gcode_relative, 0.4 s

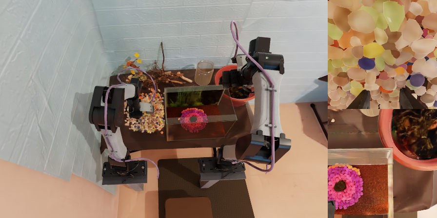R 274 -270 310, 44 1 -90, 2 -100 0, 90. L 292 182 25, 0 0 -100, -100 -8 0, 25. Camera -194 33 917, 50 0 -86, -4 -100 -2

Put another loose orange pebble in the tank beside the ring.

T2 G91 G1 X0.0 Y0.0 Z0.0 A0.0 B0.0 C0.0 S25.7
